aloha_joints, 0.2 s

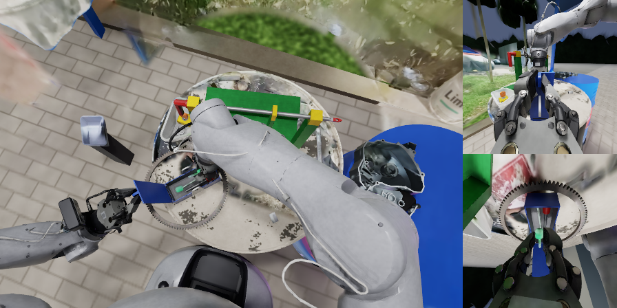R joints 24 -103 -41 -65 161 56 -16, 367 122 82, -17 18 -97, -71 -71 0, 15. L joints 70 -15 -6 -105 45 9 88, 250 233 182, 61 -62 49, -71 -70 0, 6. Camera 233 -4 805, 27 8 -96, 28 -96 0
[1.220, -0.257, -0.106, -1.832, 0.783, 0.155, 1.533, 0.05, 0.420, -1.801, -0.714, -1.131, 2.812, 0.974, -0.279, 0.13]

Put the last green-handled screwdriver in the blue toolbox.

[1.220, -0.257, -0.106, -1.832, 0.783, 0.155, 1.533, 0.00, 0.377, -1.802, -0.706, -1.110, 2.793, 0.966, -0.287, 0.00]
